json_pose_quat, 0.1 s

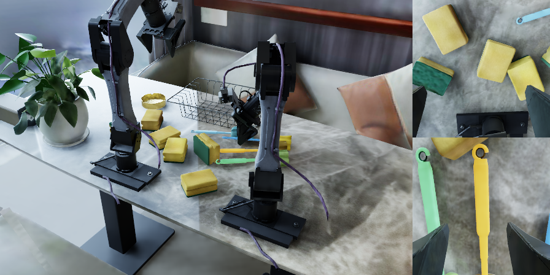R 238 -43 81, -31 56 -77, 88 47 -1, 50. L 274 266 306, 45 -3 -89, -3 -100 2, 87. Camera -791 -494 757, 75 42 -52, 48 -87 0
{"right": {"position": [0.238, -0.043, 0.081], "rotation": [0.296, -0.487, -0.804, -0.171], "gripper": 0.050}, "left": {"position": [0.274, 0.266, 0.306], "rotation": [0.014, 0.972, -0.010, 0.232], "gripper": 0.087}}

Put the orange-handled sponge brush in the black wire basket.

{"right": {"position": [0.240, -0.042, 0.074], "rotation": [0.294, -0.484, -0.807, -0.168]}, "left": {"position": [0.274, 0.266, 0.307]}}
